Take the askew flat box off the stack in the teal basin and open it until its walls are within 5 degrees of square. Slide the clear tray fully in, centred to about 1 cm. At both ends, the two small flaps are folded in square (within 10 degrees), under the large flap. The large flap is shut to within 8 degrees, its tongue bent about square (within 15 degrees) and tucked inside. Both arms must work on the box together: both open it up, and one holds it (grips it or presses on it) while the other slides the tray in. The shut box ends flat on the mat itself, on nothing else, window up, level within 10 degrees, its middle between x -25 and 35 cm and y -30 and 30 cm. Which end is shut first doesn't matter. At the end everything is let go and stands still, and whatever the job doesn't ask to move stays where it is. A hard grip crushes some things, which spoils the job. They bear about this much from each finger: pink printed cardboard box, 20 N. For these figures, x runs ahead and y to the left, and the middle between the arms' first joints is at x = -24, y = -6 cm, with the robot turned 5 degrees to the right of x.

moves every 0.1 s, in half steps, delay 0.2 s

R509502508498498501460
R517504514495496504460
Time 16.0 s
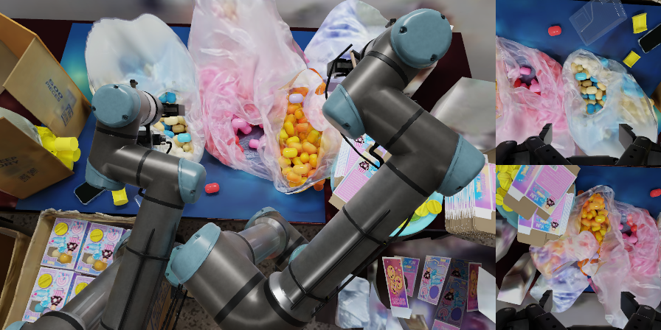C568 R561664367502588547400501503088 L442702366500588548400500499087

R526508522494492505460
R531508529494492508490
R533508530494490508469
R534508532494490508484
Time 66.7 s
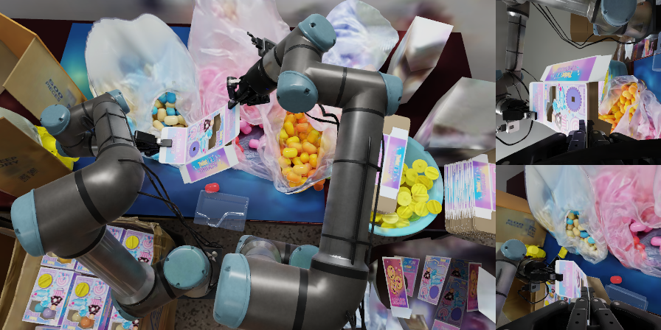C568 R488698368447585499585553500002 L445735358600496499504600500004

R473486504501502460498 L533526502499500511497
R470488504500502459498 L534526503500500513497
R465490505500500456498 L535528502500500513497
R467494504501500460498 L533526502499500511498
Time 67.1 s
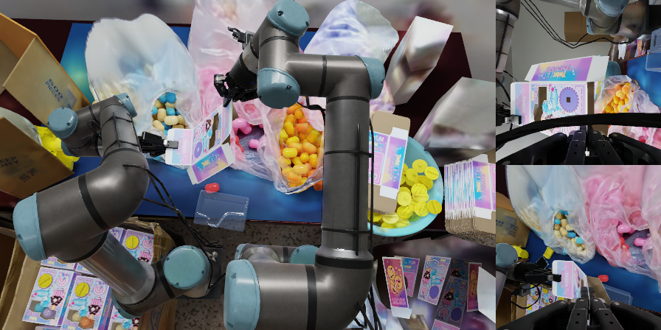C568 R485696368462592499592538500002 L449738359600501499499600500003

R465498505501500460498 L533526502499500511498
R465500505499500462498 L531524503499500511498
R467502504501500463498 L530524501500500510498
R471502503500500469498 L525520502499500508498
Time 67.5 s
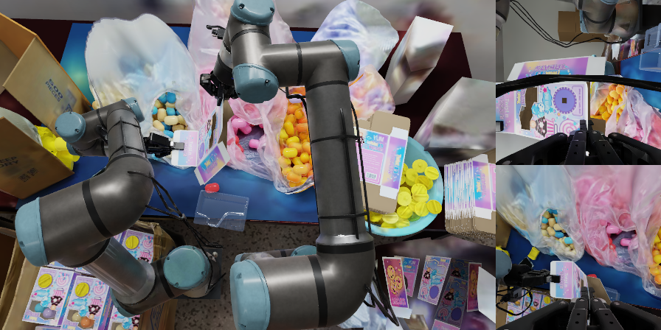C568 R481695369478598499598522500002 L453742359600506499494600500002

R474504503500500472498 L523518502501500507498
R476504502500500474498 L521516501499500506498
R477506503501500476498 L520516502499500506499
R478506502499500477498 L518514500499500506498
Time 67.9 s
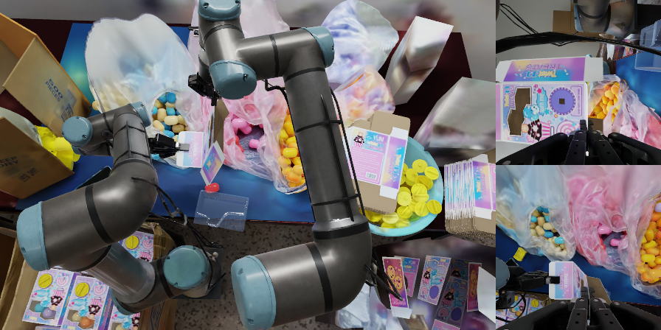C568 R477696369491600499600509500002 L456744359599510499490599500002

R478506502501500479498 L517514502499500506499
R481506502500500482498 L516512500
R486504501501500486498 L511510501
R488504502500500487498 L510508500498500504499
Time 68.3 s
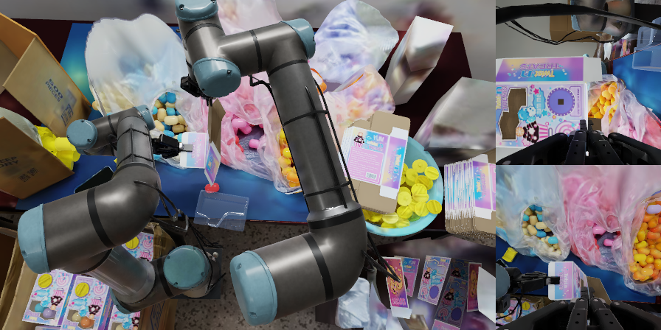C568 R475697369500600499600500500002 L458746359599512499488599500002

R488504502501500489498 L510508500
R488504502501500489498 L510508500498500504499
R488504502501500489498 L510508500
R490504500500500490498 L508506501
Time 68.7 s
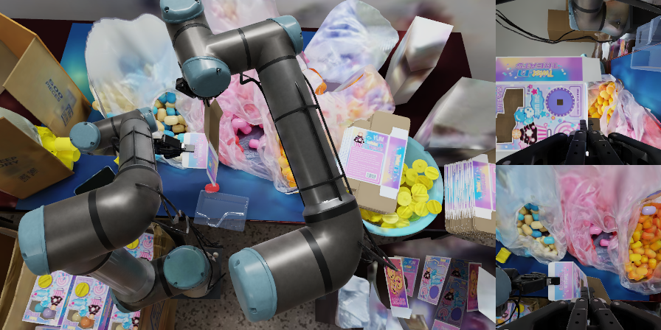C568 R473698369506600499600494500002 L459747360599514499486599500002

R491504502500500490498 L507506499500500503499
R493504501501500492498 L507506499
R493504501499500493498 L506506501
R493504501499500493498 L506504501
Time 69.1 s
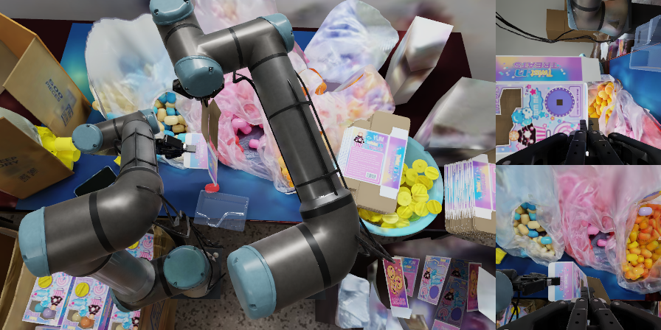C568 R472698369510600499600490500002 L460747360599515499485599500002

R493502501499500493498 L506504501500498503499
R493502501499500493498 L506504501
R493502501501500494498 L506504501
R493504501501500494498 L506504501
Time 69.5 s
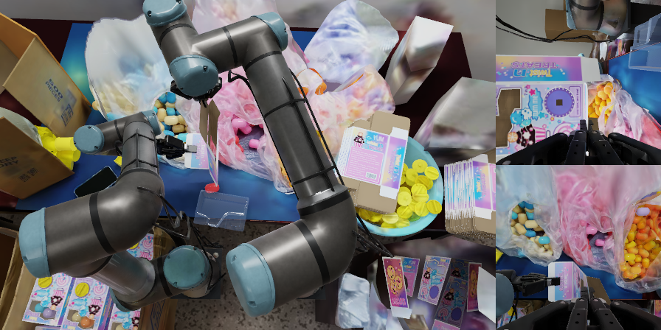C568 R471699370513599499599487500002 L461748360599516499484599500002

R493504501501500494498 L506506501
R493504501501500494498 L506506501500500503499
R493504501501500492498 L506506501
R494502502501500494498 L504504499
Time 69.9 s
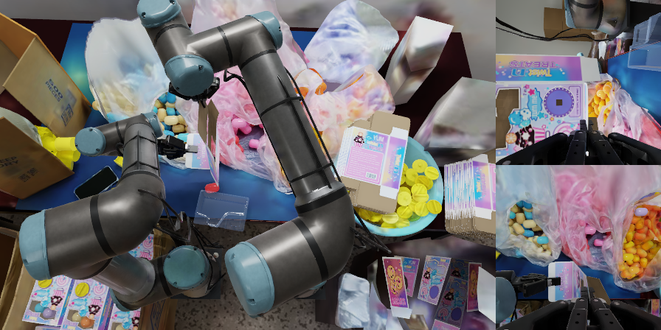C568 R471699370515599499599485500002 L461748360599516500483599500002

R496500501 L504502499
hold
hold
hold
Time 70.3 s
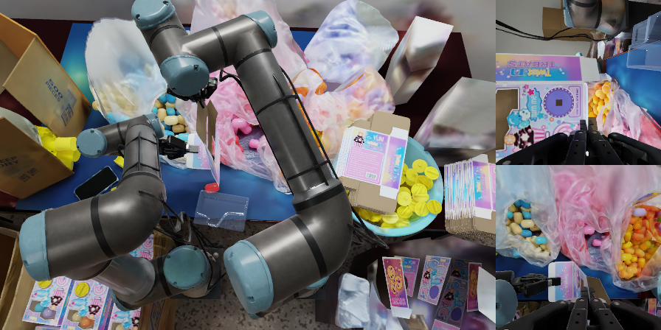C568 R470700370517599499599483499002 L462749360598517499483598500002

hold
hold
hold
hold
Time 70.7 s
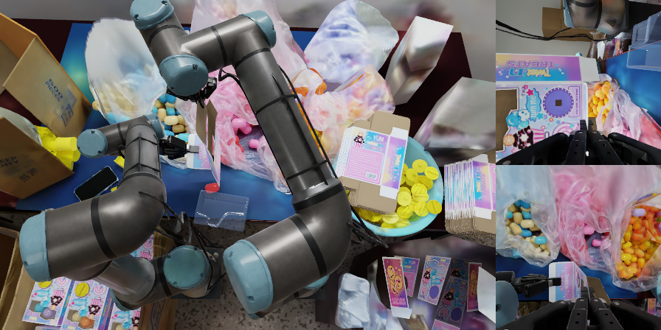C568 R470699370517598499598483499002 L462749360598518499482598500002

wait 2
R500498500500500500532
R500494500500500500532
R500494487498498501532
R499494477496496501532
R499496464496492501522
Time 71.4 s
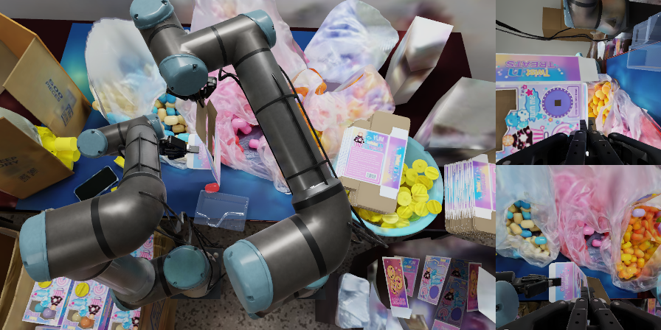C568 R470699370517598499598483499012 L462749360598517499482598500002

R499496454494492502507
R501498450494490502500
R501498448493490504500
R500498446493490504500
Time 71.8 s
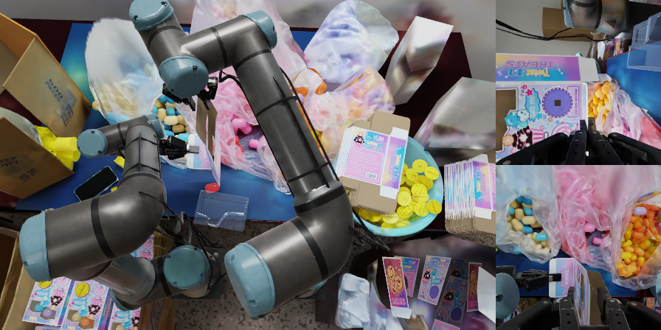C568 R470698366517599498599483502034 L462749360598517499483598500002

R500500453494492502500
R500500453494492502500
R500500453494492502500
R501498450494490502500
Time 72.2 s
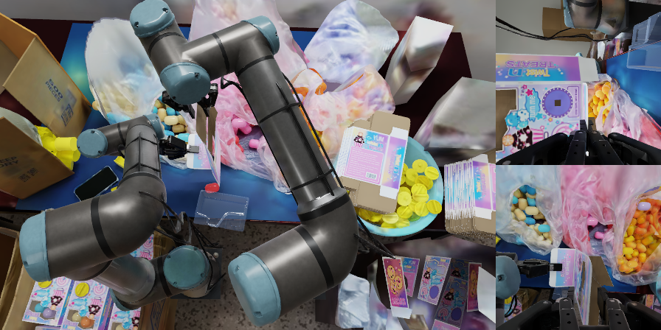C568 R470698360516599496599484507034 L462749360598518499482598500002

R499498449493490504500
R501498448493490504500
R500498446493490504500
R500500446493490504500
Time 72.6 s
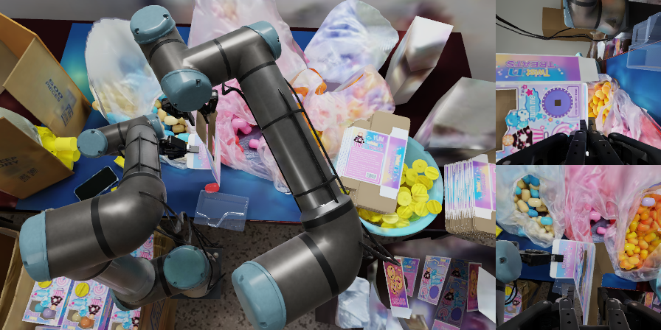C568 R470698355515599494598486511034 L462749360598518499482598500002

R499500454494492502500
R502500455491490502500
R503500453491488502500
R506500451490486503500
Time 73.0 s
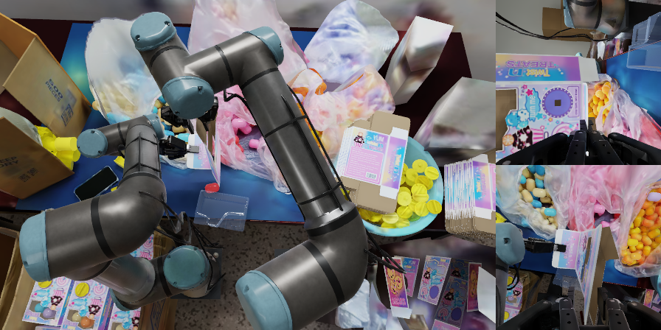C568 R470698349514599492598487515034 L462749360598518499482598500002

R506500448488484505500
R508500450488484505500
R514504455484476506500
R524506460479468509500
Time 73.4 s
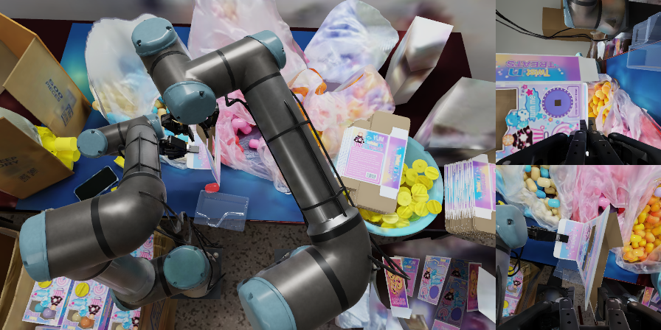C568 R471697344513599489597489521034 L462749360598518499482598500002

R523508471481470508500
R528512474478466511500
R531514477476464509500
R524512482481472508500
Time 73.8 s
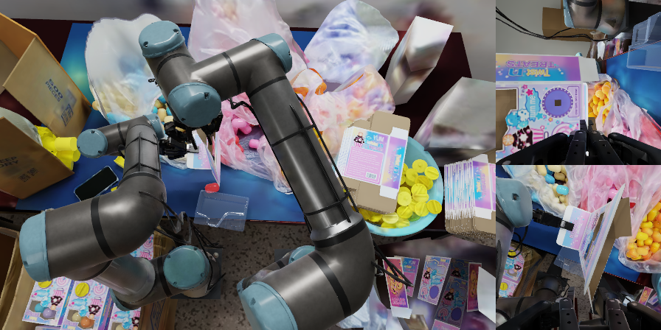C568 R473698339512598483594494533034 L462749360598518499482598500002

R520520483487480506500
R513528484491488505500
R510534487494494502500
R507536486
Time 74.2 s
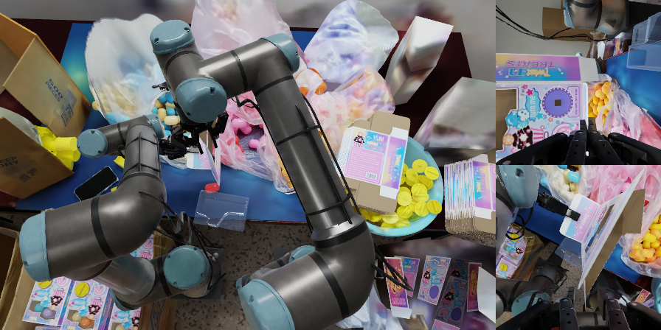C568 R476700337511597477590500544034 L462749360598518499482598500002

R505528491498498501468
R502518493500500500468
R502510496500500500467
R500506497
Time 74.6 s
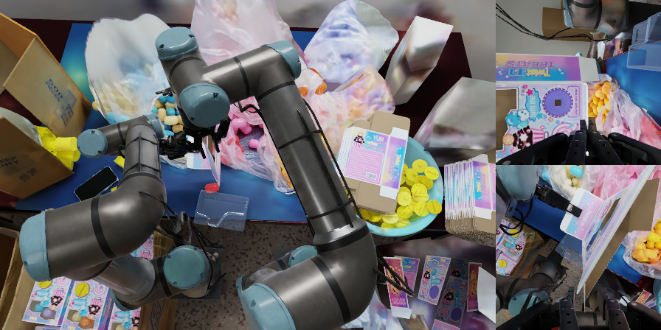C568 R477704336511596476589501545029 L462749360598518499482598500002

R500504497500500500478
R500502497500500500493
hold
hold
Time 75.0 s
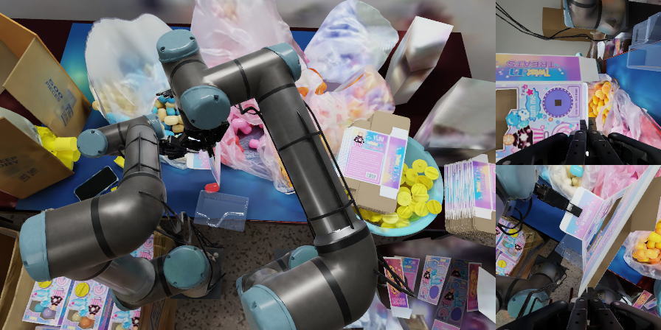C568 R477704336511597476589501545002 L462749360598518499482598500002

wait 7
R505500503500484500498
R509500505500470500498
R513500510500456500498
R515500511500446500498
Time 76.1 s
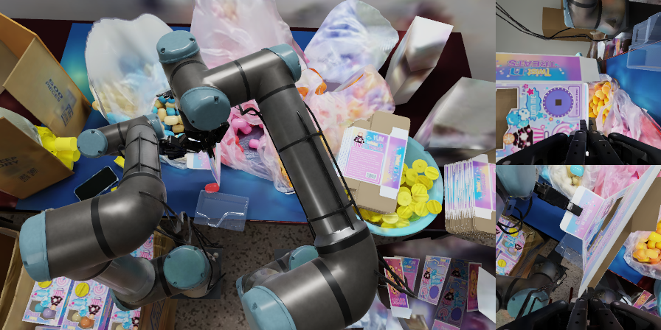C568 R477704336512596476588501547002 L462749360598518499482598500002

R514500514500442500498
R514500517500438500498
R514500517501438502498
R512500518501438502498
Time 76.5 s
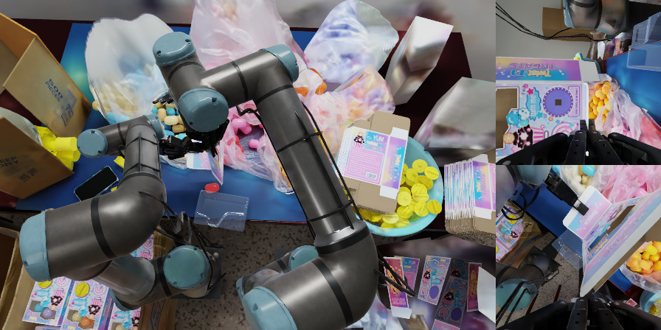C568 R479704337516596479575501566002 L462749360598518499482598500002

R512500518501438502498
R512502518500438500498
R510502515500452500498
R509502514500456500498
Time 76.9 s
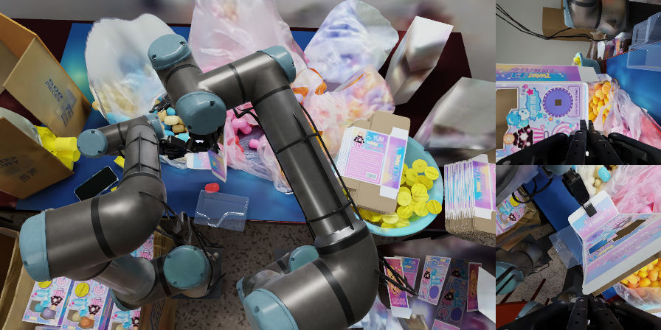C568 R480704339520597485556501583002 L462749360598517499483598500002

R506502513500458500498
R506502513500462500498
R506500513500462500498
R505500512500462500498
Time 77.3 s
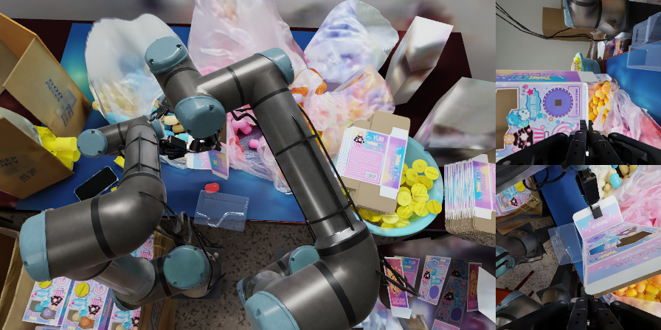C568 R481704341523597489540501592002 L462749360598518499482598500002

R505500512500464500498
R503500510502468499498
R503500510503470500498
R502500509503472500498
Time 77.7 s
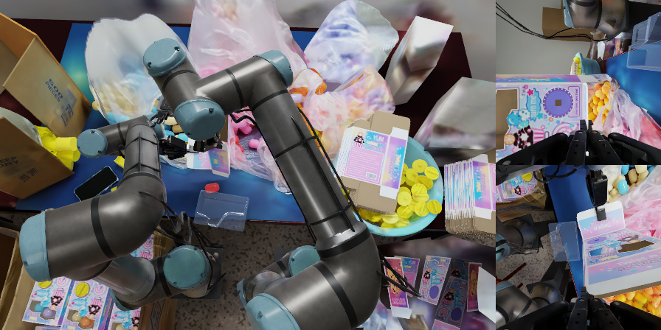C568 R482704342524597492525502597002 L462749360598518499482598500002

R500502510501474502498
R500502510500474500498
R500502510500476500498
R500502510500474500498
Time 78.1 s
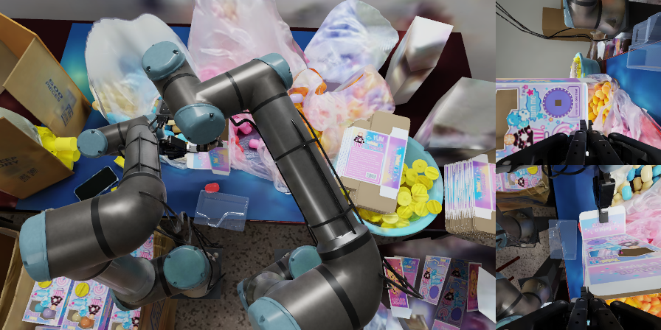C568 R482704343525597496513501599002 L462749360598518499482598500002

R500500510500474500498
R500500510500474500498
R500500510500474500498
R502500509500476500498
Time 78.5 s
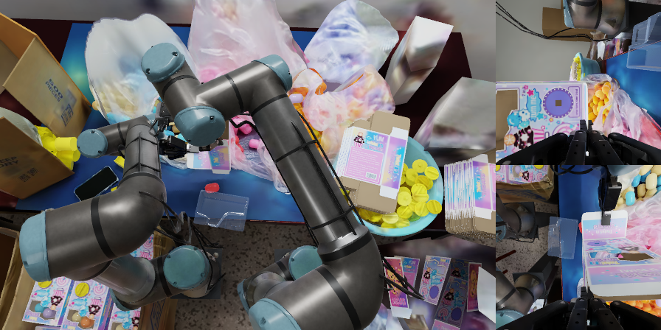C568 R482704344525597498503501600002 L462749360598518499482598500002

R501500507500482500498
R501500504500488500498
R500502503500492500498
hold
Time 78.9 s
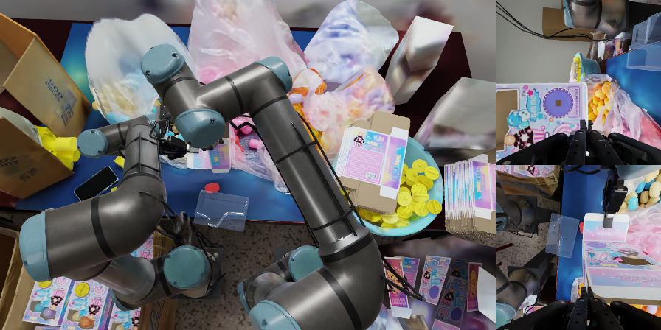C568 R482704345525597500495501600002 L462749360598518499482598500002

hold
hold
hold
R500500500500502500528
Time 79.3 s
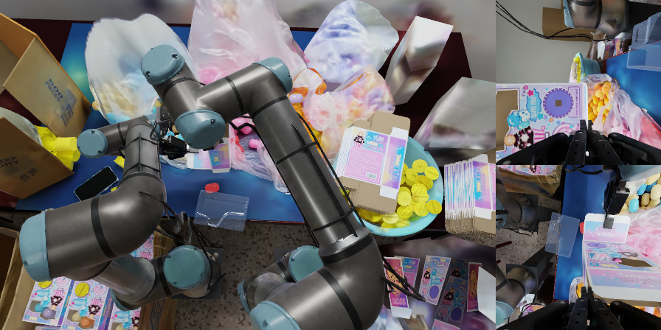C568 R482704345525597501492501600002 L462749360598518499482598500002

R500500500500502500528
R500500500500502500528
R500500500500502500528
R500500500500500500518
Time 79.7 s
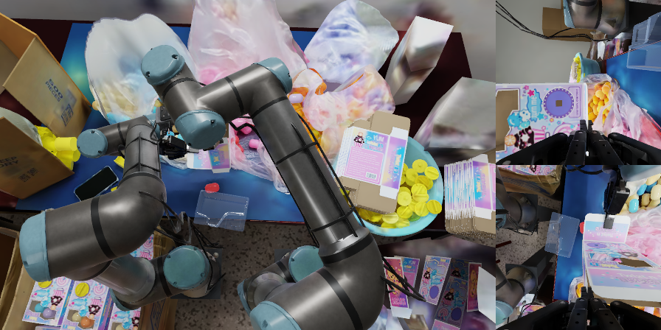C568 R482704345525597501493501600019 L462749360598518499482598500002

hold
hold
hold
hold
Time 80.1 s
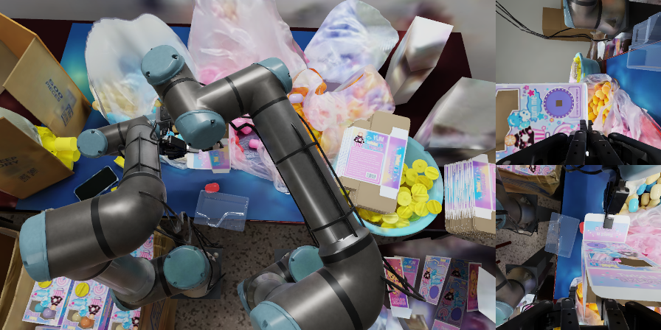C568 R482704345525597501493501600030 L462749360598518499482598500002

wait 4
R497488500502502499500
R494476499502504499500
R492464499
R490458500502506499500
R488454502500506500500
R488452502501506502500
